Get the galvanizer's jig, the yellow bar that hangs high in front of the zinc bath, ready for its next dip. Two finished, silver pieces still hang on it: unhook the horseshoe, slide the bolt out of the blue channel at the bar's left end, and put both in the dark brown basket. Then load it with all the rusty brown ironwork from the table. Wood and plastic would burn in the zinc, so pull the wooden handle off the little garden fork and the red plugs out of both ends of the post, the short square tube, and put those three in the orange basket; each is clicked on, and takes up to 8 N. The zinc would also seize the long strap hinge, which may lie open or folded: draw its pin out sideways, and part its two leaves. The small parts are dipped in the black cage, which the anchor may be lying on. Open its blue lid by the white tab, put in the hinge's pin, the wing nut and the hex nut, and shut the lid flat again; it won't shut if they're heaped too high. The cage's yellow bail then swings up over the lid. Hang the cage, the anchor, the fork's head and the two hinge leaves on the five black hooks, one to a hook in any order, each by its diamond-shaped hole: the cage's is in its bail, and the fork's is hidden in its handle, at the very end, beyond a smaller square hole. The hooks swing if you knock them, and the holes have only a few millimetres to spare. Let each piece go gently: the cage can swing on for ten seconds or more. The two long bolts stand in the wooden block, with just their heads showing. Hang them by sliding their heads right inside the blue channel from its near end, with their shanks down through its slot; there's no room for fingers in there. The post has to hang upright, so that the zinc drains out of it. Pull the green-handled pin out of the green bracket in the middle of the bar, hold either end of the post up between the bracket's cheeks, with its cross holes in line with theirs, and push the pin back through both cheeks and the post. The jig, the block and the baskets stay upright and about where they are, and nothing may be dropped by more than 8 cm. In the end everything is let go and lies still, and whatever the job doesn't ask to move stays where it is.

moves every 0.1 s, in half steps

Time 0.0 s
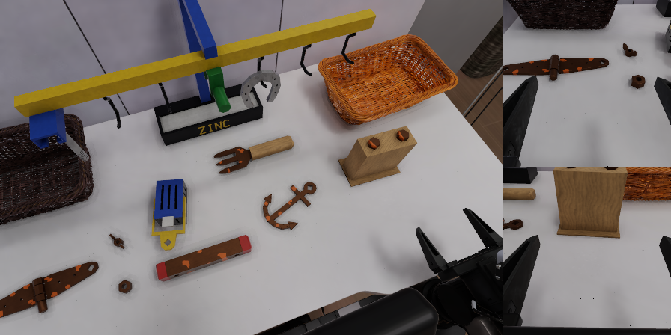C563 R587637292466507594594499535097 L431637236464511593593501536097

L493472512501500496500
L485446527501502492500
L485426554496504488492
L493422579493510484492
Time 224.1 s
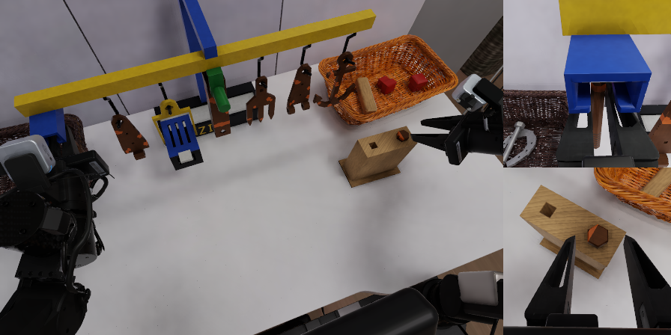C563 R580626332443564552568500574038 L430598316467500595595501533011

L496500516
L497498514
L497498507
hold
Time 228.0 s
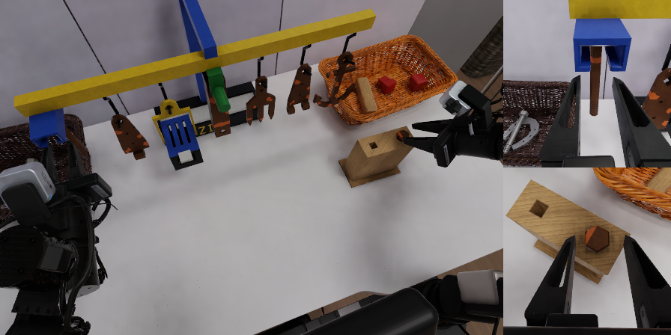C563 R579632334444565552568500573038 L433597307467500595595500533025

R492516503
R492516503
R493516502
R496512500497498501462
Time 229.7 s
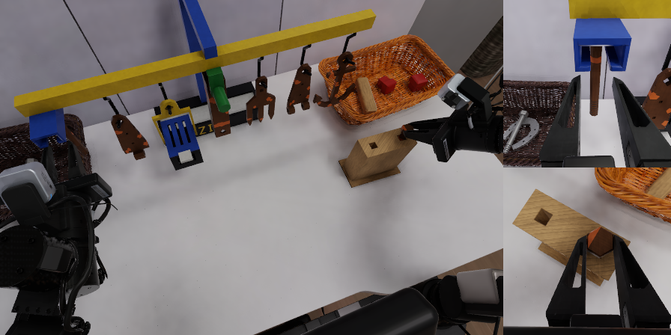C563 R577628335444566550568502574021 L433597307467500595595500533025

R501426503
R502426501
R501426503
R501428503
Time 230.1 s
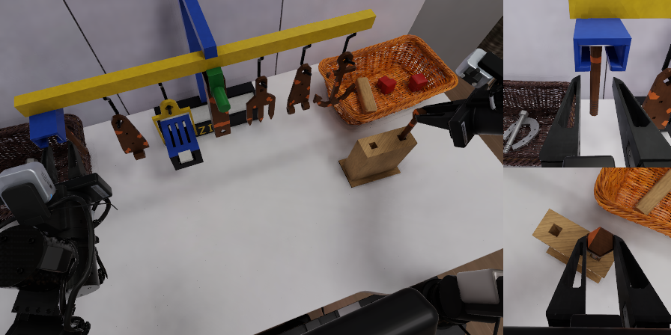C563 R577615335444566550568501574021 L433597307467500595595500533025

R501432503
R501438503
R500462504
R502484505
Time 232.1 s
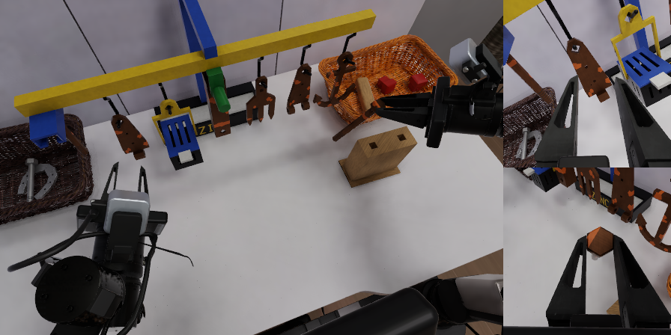C563 R551601326412532534541515590021 L458601301491507599591541505029

R384480440519460546490 L612510466483534543500
R377482441518460543490 L592504478490528532500
R366486442516458541490 L573502488492520525500
R355498448516458532490 L545502507494510515500
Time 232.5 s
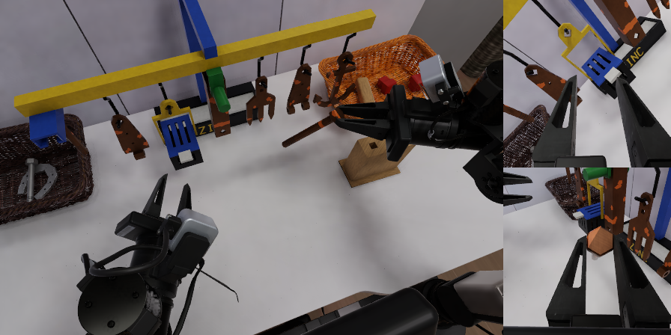C563 R529594316401502513513509599021 L476603296506515599576563485031

R351508457515462523490 L527502524497506507500
R359524471509468510490 L514504536
R370526486508476501490 L508506540499502504500
R374520487511478498490 L502506529
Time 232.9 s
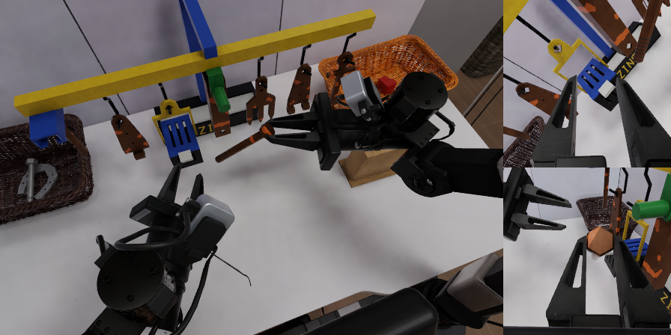C563 R504595311400494493493499600021 L479603301509517598574565483031

R377520486510480497490 L499504514
R399520489506484496490 L498502506
R419520492506486496490 L499500504
R454516497503494497490 L499500504
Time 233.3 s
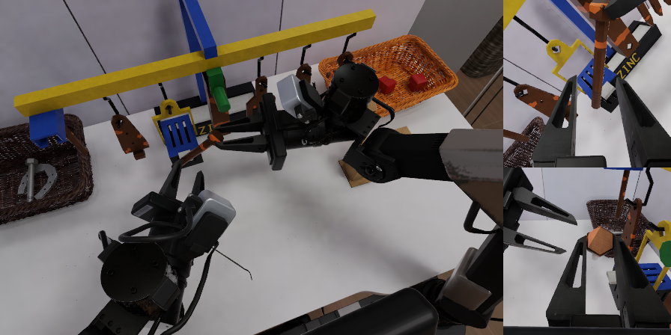C563 R487597309402496483483493598021 L480604301508517598574565482031

R480508496 L499500504
R495506496
R497498497
R498498495
R498498495
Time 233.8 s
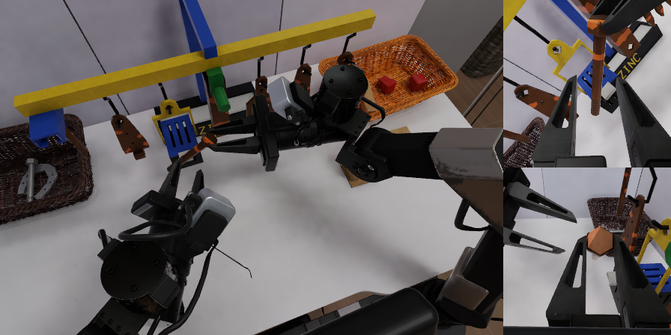C563 R485599309402497482483494598021 L479603302508517598574565483031

R500498496
hold
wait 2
L502504516502498501500
L504506527
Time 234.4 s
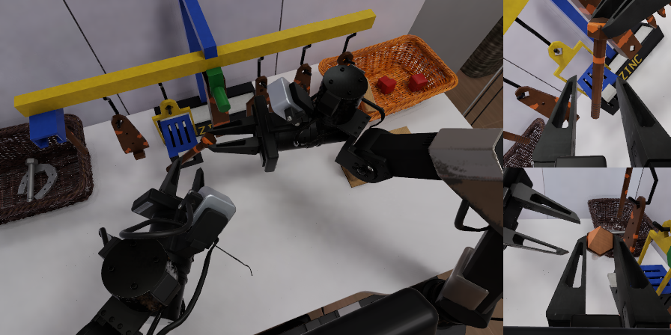C563 R485599309402497482482494598021 L480603303508516598574565484031

L505510530
L505512526499500504500
L504508523
L503506520
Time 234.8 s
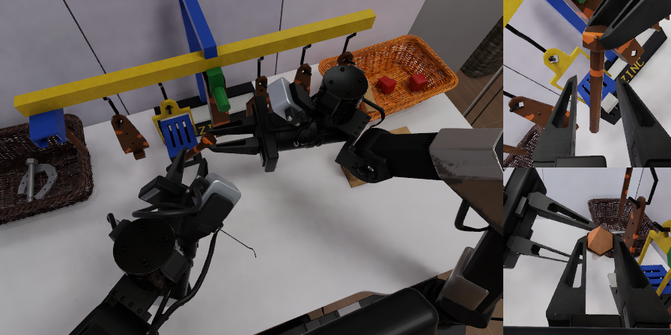C563 R485599309402497482482494598021 L480605308508516598573566483031

L502506518
L502506516
L502504516
L502504516
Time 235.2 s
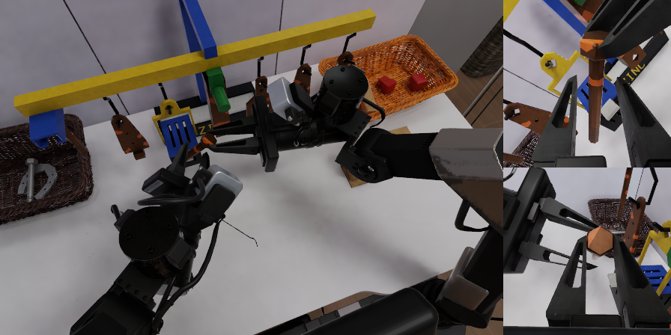C563 R485598309402497482482494598021 L481605311507516598573566483031

L500502511
L500502506500498500469
L499500502500498500469
L500500500500500500481
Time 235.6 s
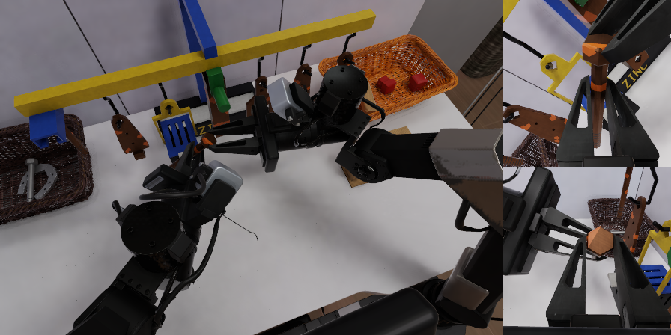C563 R485599309402497482483494598021 L481605312507516598573567484011

L502500501500500500490
L502500501500500500490
L502500501500500500490
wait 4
R498500499498500499516
R498500499500500500516
R498502499500498500514
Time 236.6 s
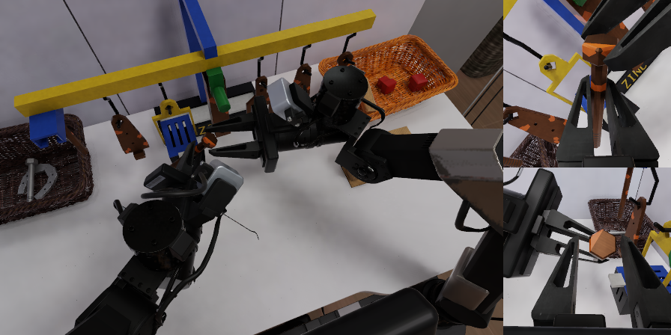C563 R485598309402497482482494598034 L481606312507516598573567484011

hold
hold
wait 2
R529500507
R558502512
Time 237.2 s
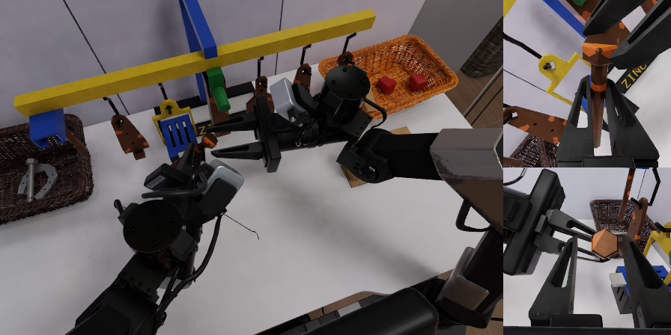C563 R488599309402497481481493598035 L481606312507517598573567484011

R574506514497512497500
R575500506496520494500
R578500492494532489500 L473498485504492489490
R585500486492544486500 L446494473508484475490
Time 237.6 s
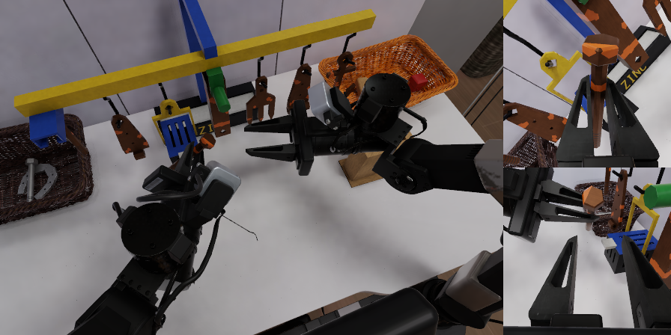C563 R501602311400503499499500600035 L479606311505515599577563487011

R597500476491552484500 L414488456512474464490
R605496472491554484500 L394478448517468457490
R606494464491554484500 L388474441520468454490
R606494464491554484500 L386474441520466454490
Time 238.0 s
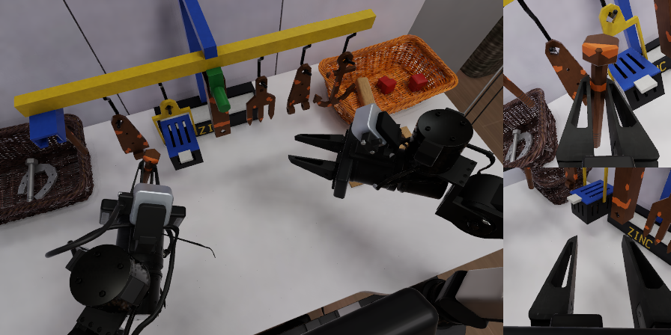C563 R519606310410520538540505592035 L461604302488507599592537508011

R606496464491554484500 L388474441520466454490
R606496466491554484500 L389474442519468456490
R601500466489552483500 L409476454516474465490
R596498469489550483500 L427478467513478473490
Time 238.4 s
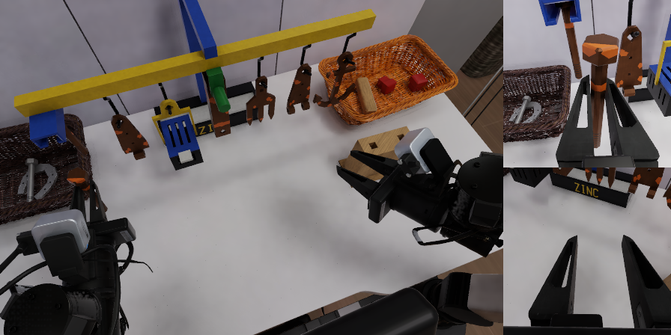C563 R537609306433534566571503570035 L444601294472503596596511527011

R576500476492538486500 L455484493510488485490
R555502481494528489500 L473488513507494492490
R530502488496514494500 L483490528504496495490
R507500492 L486494535504498495490
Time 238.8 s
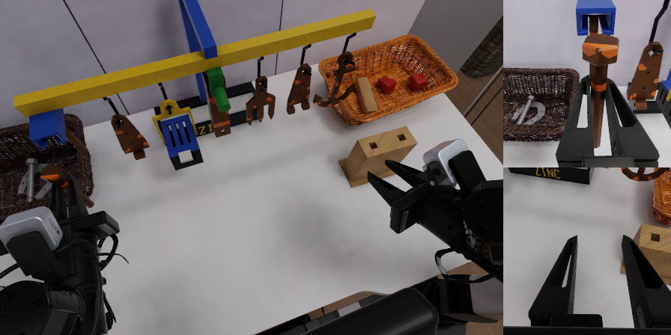C563 R550609303453542578586501551035 L438598295467500594594501533011

L492498525
L496502511
L499500504
L497498501
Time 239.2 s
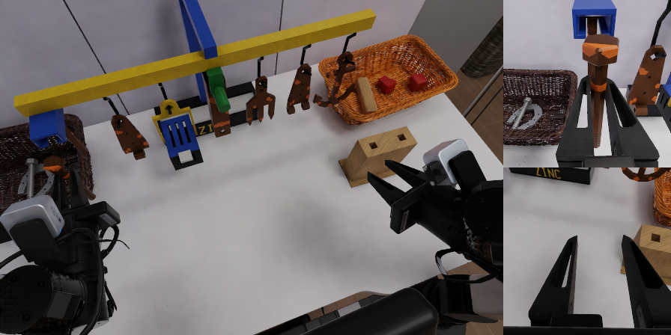C563 R550609303453542577586501552035 L437599298467500594594500533011

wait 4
L496498505
L494498510
L493496512
L492500514499502502490
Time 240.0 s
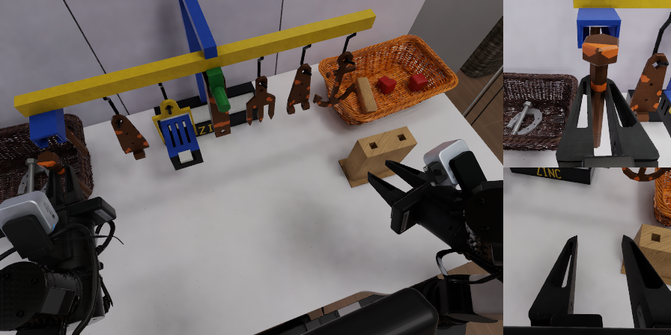C563 R550609303453542577585501552035 L436597299467499594594499533011

L492502514
L492504516
L494502515500498500490
L497502514
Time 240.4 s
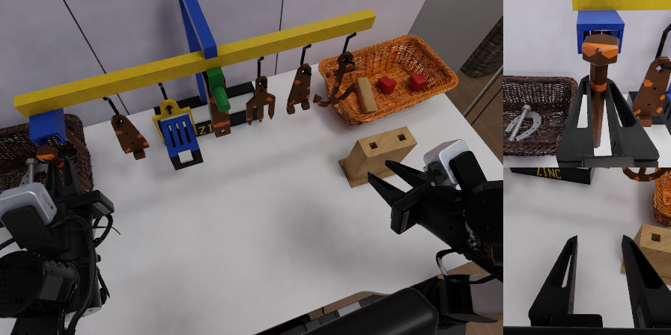C563 R550609303453542577585501552035 L435598302468499595595500532011

L496500516501500498490
L494500515
L494500515
L494502515
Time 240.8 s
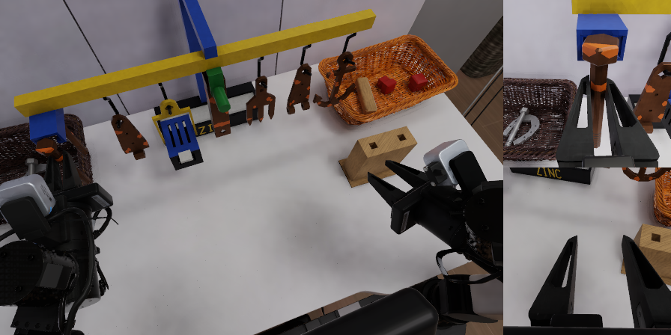C563 R550609303453542577585501552035 L434597304468499595595499532011

L496502516
L500500500
L500500500
hold
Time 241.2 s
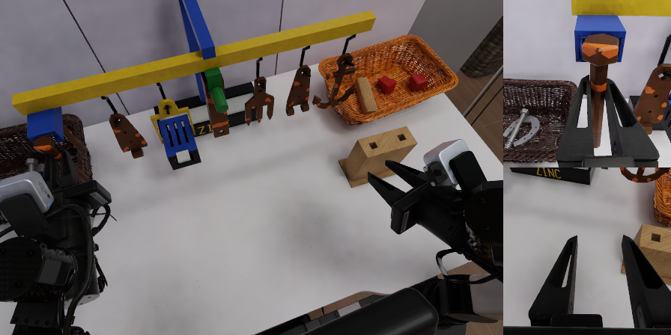C563 R550609303453542577585501552035 L433597305467499594594499533011

hold
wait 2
L500500506
L498500512
L497500514
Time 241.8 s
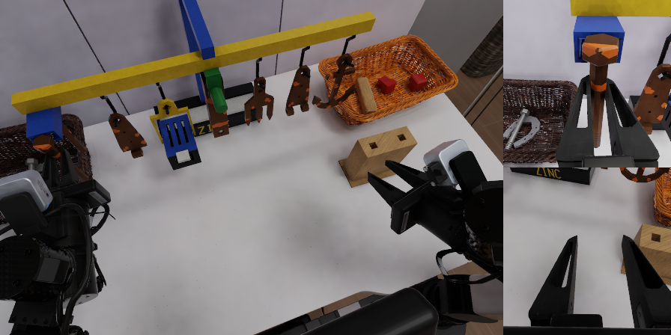C563 R550609303453542577585501552035 L433597305467499595595499533011

L500500500
L500500500
hold
hold
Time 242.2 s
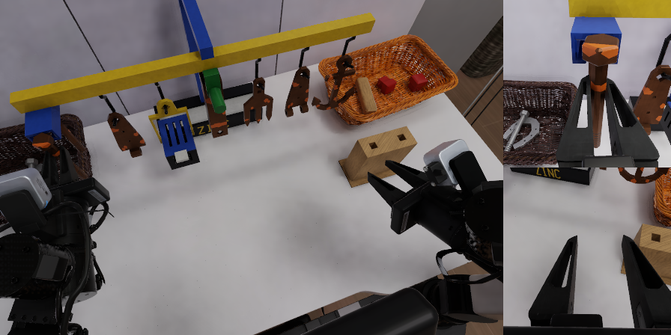C563 R550609303453542577585501552035 L433597306468499595595499532011

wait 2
L498500506
L498500512
L498500512
L500500500
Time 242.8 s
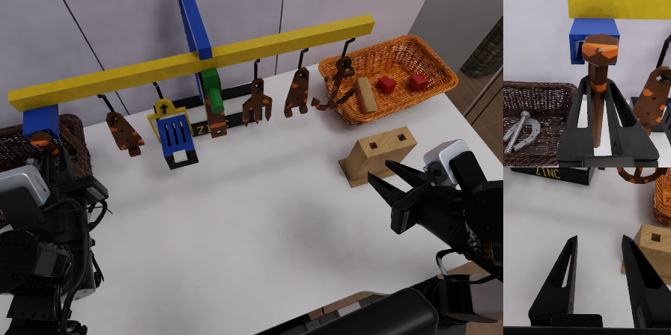C563 R550609303453542577585501552035 L432596306467499594594499533011

L500500500
hold
hold
hold
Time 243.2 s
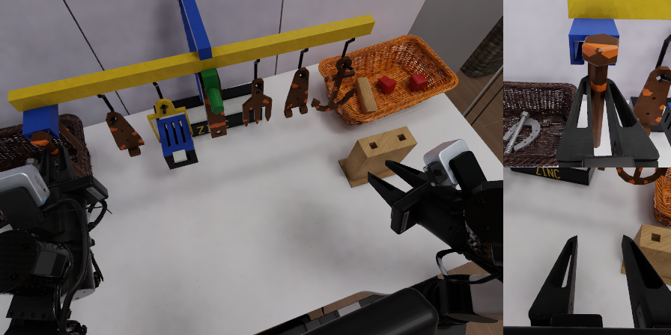C563 R550609303453542577585501552035 L432596306468499595595499532011

hold
L505498487
L508498475
L511500466
L515500461
L516512453497504503490
